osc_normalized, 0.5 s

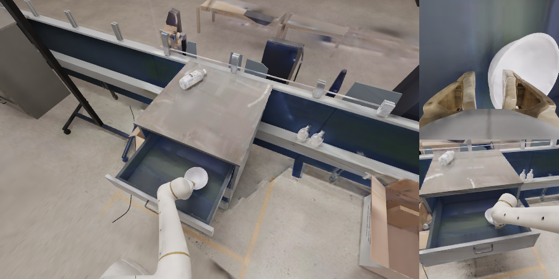R 628 -50 -184, 40 6 -91, 90 14 41, 37. Camera 391 -336 814, 46 32 -83, 57 -82 0

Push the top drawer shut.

[-0.243, -0.009, 0.435, 0.016, -0.086, -0.024, 0.67]
